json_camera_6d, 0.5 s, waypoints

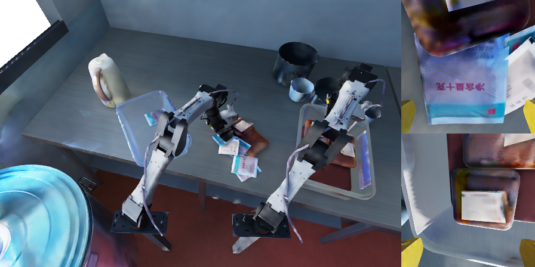R 513 -70 876, 16 38 91, -30 90 -32, 82. L 97 0 1016, 35 67 66, 44 51 -74, 94. Camera 890, -1 -56 -83
{"right": {"position": [0.513, -0.070, 0.876], "rotation": [0.940, 0.224, -0.258, -0.303, 0.897, -0.323], "gripper": 0.082}, "left": {"position": [0.097, 0.000, 1.016], "rotation": [0.829, -0.546, 0.118, 0.439, 0.506, -0.742], "gripper": 0.094}}

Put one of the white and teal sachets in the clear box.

{"right": {"position": [0.513, -0.070, 0.877], "rotation": [0.941, 0.225, -0.254, -0.302, 0.896, -0.326], "gripper": 0.082}, "left": {"position": [0.111, 0.014, 1.041], "rotation": [0.820, -0.560, 0.114, 0.452, 0.513, -0.730], "gripper": 0.094}}
